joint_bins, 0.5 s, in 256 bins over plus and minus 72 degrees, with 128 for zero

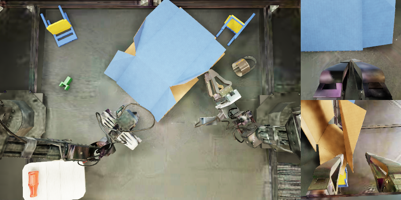R joints 12 21 69 67 -91 -89, 146 -186 110, 81 58 0, 0 0 100, 48. L joints -18 17 37 78 42 -129, 19 52 28, 54 -50 -67, -68 -73 0, 0. Camera -11 -10 848, 10 1 -99, 1 -100 -1

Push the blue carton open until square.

101 136 116 101 131 125 234 134 133 125 133 125 127 0
